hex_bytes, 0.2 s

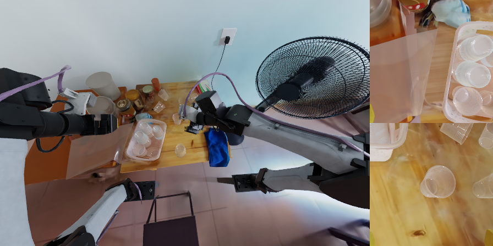R 34 446 257, -53 74 41, 23 -34 91, 81. L -301 351 173, -2 89 46, 100 -1 6, 94. Camera 638, 3 89 46, 100 -3 0

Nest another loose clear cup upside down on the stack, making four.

64187590A829A589ED241800800800800800800014
